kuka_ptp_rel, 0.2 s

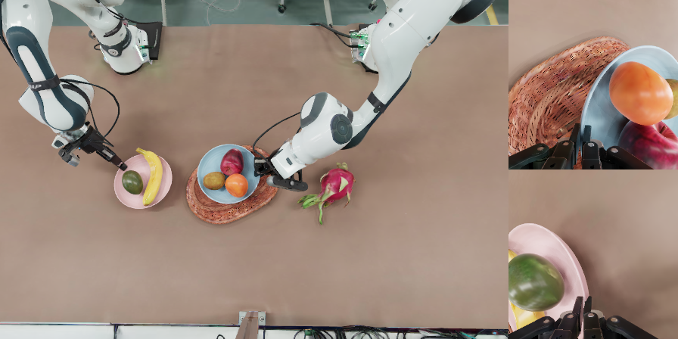R joints -4 12 9 -143 84 156 -40, 497 -448 69, 30 45 -84, -48 -69 -54, 2. L joints -10 37 -32 -103 -18 155 -17, 547 25 138, 1 -54 -84, 1 -84 54, 4. Camera 868 28 1050, -34 -2 -94, -1 100 -2

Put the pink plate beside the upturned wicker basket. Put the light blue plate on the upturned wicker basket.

R: PTP_REL {A1 -0.06, A2 1.01, A3 0.09, A4 0.45, A5 1.11, A6 0.18, A7 -1.50}
R: GRIP(0.2)
L: PTP_REL {A1 -0.02, A2 0.60, A3 0.00, A4 -0.05, A5 0.06, A6 0.59, A7 0.27}
L: GRIP(0.0)
